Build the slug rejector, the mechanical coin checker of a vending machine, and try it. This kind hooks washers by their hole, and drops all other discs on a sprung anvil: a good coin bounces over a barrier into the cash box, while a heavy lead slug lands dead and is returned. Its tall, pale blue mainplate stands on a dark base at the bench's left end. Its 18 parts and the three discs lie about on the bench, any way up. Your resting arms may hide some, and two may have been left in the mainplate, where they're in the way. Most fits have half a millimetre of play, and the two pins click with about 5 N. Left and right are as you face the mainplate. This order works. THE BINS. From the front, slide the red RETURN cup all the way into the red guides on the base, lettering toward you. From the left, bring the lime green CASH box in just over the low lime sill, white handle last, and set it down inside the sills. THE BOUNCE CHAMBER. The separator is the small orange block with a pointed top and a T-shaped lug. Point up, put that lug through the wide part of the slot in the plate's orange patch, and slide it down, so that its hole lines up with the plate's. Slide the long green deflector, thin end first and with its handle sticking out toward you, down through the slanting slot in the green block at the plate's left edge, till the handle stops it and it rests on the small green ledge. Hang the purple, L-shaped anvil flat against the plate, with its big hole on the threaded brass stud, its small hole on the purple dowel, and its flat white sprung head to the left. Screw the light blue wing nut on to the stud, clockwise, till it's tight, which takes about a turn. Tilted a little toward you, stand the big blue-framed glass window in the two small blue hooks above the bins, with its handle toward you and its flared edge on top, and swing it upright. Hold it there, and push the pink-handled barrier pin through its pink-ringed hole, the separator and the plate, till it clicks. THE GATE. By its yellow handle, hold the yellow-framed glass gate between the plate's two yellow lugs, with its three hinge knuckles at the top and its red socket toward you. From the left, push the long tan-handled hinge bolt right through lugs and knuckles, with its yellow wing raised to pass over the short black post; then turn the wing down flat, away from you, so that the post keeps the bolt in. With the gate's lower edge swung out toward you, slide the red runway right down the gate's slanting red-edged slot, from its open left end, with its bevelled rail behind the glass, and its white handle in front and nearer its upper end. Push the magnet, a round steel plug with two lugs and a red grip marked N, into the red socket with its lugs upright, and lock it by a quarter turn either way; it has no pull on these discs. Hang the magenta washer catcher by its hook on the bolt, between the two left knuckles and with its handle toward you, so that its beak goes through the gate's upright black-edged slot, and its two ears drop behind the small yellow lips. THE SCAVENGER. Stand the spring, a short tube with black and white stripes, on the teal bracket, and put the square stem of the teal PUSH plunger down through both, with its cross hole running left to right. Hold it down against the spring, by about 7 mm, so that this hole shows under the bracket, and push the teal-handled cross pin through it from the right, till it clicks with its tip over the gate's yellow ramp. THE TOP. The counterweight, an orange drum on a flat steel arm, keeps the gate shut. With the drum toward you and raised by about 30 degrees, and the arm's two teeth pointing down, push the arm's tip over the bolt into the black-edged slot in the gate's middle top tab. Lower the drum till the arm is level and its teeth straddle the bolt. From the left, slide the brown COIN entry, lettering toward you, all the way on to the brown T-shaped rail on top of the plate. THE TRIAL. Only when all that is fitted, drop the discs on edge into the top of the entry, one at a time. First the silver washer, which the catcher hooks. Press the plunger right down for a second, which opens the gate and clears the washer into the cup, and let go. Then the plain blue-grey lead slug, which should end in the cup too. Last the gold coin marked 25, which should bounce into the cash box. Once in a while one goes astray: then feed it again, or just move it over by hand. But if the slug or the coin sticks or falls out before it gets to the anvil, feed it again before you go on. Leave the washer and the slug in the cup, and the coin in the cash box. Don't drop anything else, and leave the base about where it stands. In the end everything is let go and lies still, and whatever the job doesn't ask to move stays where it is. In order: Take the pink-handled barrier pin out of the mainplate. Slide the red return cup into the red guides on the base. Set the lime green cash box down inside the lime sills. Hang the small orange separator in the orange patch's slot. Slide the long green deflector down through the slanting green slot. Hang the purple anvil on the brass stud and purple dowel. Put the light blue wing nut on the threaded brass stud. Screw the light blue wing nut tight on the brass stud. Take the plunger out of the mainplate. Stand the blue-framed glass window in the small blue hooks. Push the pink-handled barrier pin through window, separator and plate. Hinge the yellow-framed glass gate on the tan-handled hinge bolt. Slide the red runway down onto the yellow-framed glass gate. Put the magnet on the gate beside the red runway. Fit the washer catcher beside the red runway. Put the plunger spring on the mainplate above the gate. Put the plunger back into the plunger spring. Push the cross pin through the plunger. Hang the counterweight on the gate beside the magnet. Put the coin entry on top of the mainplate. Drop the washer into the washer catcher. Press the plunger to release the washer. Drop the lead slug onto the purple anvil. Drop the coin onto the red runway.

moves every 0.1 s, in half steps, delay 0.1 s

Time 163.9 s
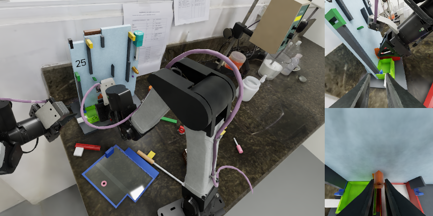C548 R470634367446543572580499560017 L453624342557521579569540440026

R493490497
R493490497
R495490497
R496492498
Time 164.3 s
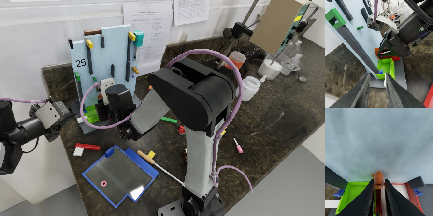C548 R470634367447543573580499560017 L453624342557521579569540440026

R496492498
R496492498
R496492498
R496492498
R496492498
R496492498
R498492499
R497492501
R499492502
R499492502
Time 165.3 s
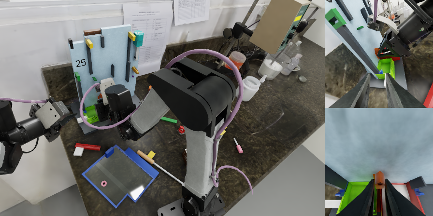C548 R469633367446543573580499560017 L453624342557521579569540440026

R500496500
hold
hold
hold
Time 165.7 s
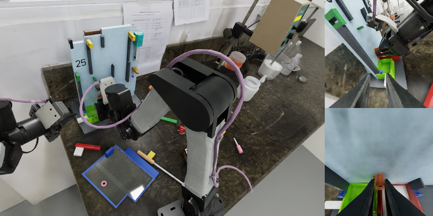C548 R469633367446542573580499560017 L453624342557521579569540440026

R500502500498500499483
R500500500498500499483
R500500500498500499487
R500502500500500500488
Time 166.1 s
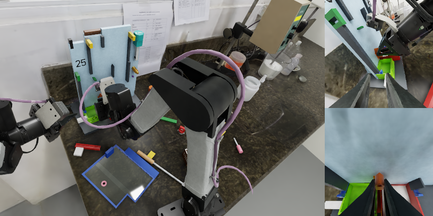C548 R469633367446543573580499560013 L453624342557521579569540440026

R500502500500500500488
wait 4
R501502498498500499514
R501504498
R499504497496500500500
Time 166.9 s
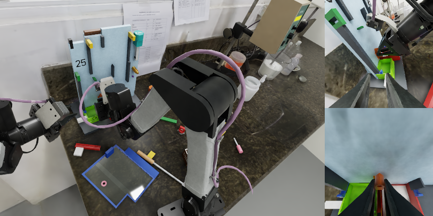C548 R469633367446543573580499560026 L453624342557521579569540440026

R499502497493498501490
R497500496496498500490
R496496498497498501495
R496492498
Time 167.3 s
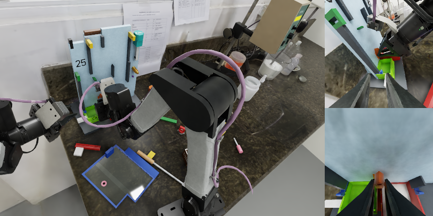C548 R469634366447545572581500559017 L453624342557521579569540440026

R494492499
R494492499
R493492497
R493494497
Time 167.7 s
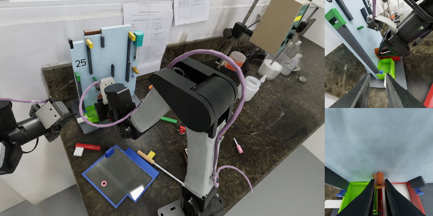C548 R469633366447544572581500559017 L453624342557521579569540440026

R493494497
R496494498
hold
R502500501
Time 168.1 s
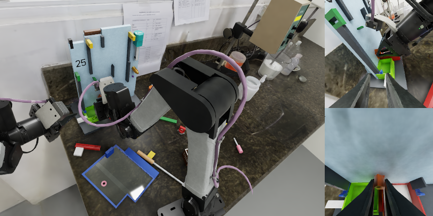C548 R469632366446544572580501560017 L453624342557521579569540440026

hold
R504502502
R504502502
R504502502
R504502502
R504502502
R504502502
R504502502
R504502502
hold
R502502501500500500483
R500502500500500500483
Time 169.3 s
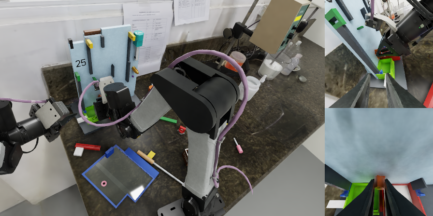C548 R469632366446544572580501560014 L453624342557521579569540440026

R501502498500500500487
R501502498500500500487
R501502498500500500487
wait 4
R507518494493498492490
R512530488486496487490
R515538483480496482490
R513542482480494482490
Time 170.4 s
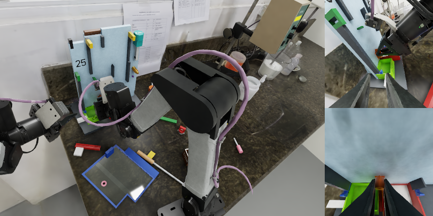C548 R469632366446545571580501560014 L453624342557521579569540440026

R507536490484496486490
R502532496489498490490
R504532495491498491490
R505534494491498491490
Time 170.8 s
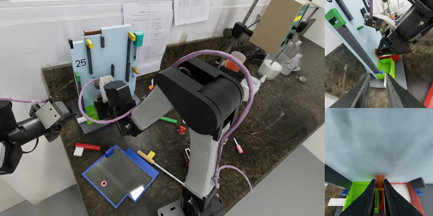C548 R469632366446547570580501560014 L453624342557521579569540440026

R506538492492498489490
R507540490492498489490
R506542492490498489490
R504542495489498490490
R505542494489498490490
R506542492490498489490
R506542492490498489490
R506542492490498489490
R506542492490498489490
R506542492490498489490
R506542492490498489490
R506542492490498489490
R508540488490498489490
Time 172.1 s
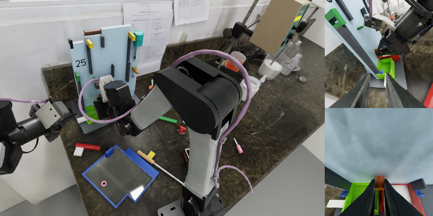C548 R469633366446547570580501561014 L453624342557521579569540440026

R508538488489498490490
R508536488489498490490
R508536488489498490490
R510534487489498490490
R513532486490500489490
R511532490489500490490
R508532493491500491490
R511534492491500491490
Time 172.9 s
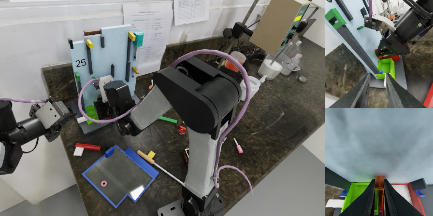C548 R469633366446547570580501561014 L453624342557521579569540440026

R511534490491500491490
R512536488491500491490
R513538486491500491490
R511538490491500491490
R511538492491500491490
R511536490491500491490
R512536488491500491490
R512536488491500491490
R512536488491500491490
R512536488491500491490
R512536488491500491490
R512536488491500491490
R512536488491500491490
R512536488491500491490
R512536488491500491490
R513532486491500491490
R516530485491500491490
R512532488491500491490
R511534492491500491490
R511534490491500491490
R512534488491500491490
R513534486491500491490
R514534484491500491490
R512534488491500491490
R511534492491500491490
R511534490491500491490
R512532488491500491490
R512532488491500491490
R512532488491500491490
R512532488491500491490
R512532488491500491490
R512532488491500491490
R511528490493500492490
R511528490493500492490
R511528490493500492490
R513530486491500491490
R516530485491500491490
R512530488491500491490
R511530490491500491490
R512530488491500491490
R512530488491500491490
R513530486491500491490
R514530484491500491490
R512530488491500491490
R511530490492500489490
R512530488491500491490
R513530486491500491490
R512530488491500491490
R512530488491500491490
R512530488491500491490
R512530488491500491490
R512530488491500491490
R512530488491500491490
R513530486491500491490
R512530488491500491490
R512530488491500491514
R512530488491500491506
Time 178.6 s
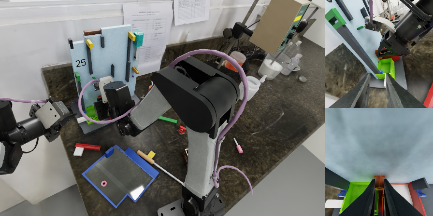C548 R469634366446547570580501561014 L453624342557521579569540440026

R512530488491500491500
R501490503
R497480505505502503500
R499480506505502503500
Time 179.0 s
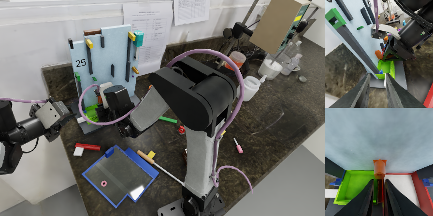C548 R471640364449555566579501561019 L453624342557521579569540440026

R499482506505502503500
R499482506505502503500
R497482505505502503500
R492466512509502509500
R487450518514502513500
R491448514514502513500
R495446506512500512500
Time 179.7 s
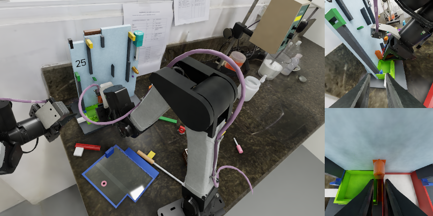C548 R471640364449555566579500561019 L453624342557521579569540440026

R498444499510500511500
R499444497511500510500
R499446497509500509500
R502450496509502509500
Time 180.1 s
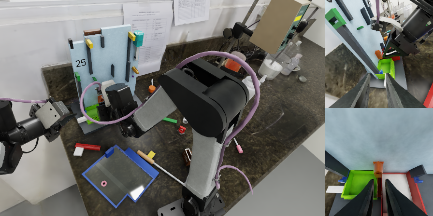C548 R473634362448554567579501561019 L453624342557521579569540440026

R508452493507502508500
R511452485506502507500
R519448474504502506500
R524444467504504506500
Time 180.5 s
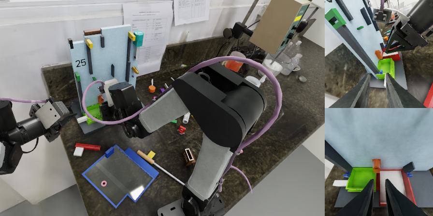C548 R476631359449554567580500560019 L453624342557521579569540440026

R534452465499510506500
R543462469493516506500
R556488484485528504504
R564508495479536501500
